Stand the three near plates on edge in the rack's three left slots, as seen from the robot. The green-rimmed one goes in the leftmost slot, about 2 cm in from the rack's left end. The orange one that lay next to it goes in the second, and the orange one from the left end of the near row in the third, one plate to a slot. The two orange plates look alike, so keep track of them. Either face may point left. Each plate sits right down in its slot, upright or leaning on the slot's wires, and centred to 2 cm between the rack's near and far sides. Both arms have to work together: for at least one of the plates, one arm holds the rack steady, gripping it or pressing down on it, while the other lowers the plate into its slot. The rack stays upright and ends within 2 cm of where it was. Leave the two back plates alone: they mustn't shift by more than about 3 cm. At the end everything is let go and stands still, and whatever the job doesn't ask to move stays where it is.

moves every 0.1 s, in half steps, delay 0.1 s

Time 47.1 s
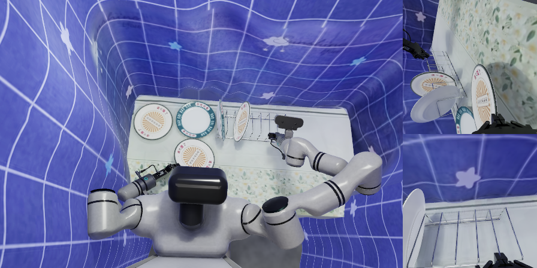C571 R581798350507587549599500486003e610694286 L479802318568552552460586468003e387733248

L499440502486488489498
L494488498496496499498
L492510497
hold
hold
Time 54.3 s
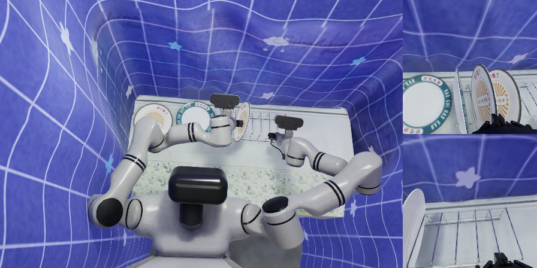C571 R581798350507587549599500486003e610694286 L533776355522589541597483483003e464714319

L496520505
L498514506
L496508505502500501516
L497504500502500501516
L497502500500500500513
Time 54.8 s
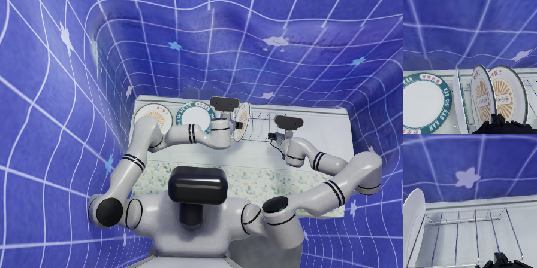C571 R581798350507587549599500486003e610694286 L534780356522588541597483483015e463714320

hold
hold
hold
hold
L500478500
L500454500
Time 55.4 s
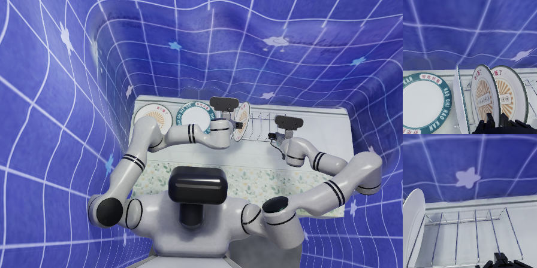C571 R581798350507587549599500486003e610694286 L533780356522589541597484483018e463713320

L502414504e503438512
L499392504e506424512
L502422507
L499472504
hold
